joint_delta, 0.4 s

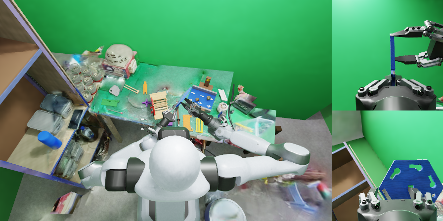R joints -12 12 -56 119 108 30 -42, 415 -85 360, 52 78 34, 78 -29 -55, 69. L joints 53 -52 24 -123 -4 0 -26, 436 -66 303, 76 -60 25, -52 -79 -33, 8. Camera -128 30 1247, 48 -2 -88, -2 -100 1

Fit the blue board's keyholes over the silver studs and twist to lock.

R495491498500502503487514 L500500500501500500500492
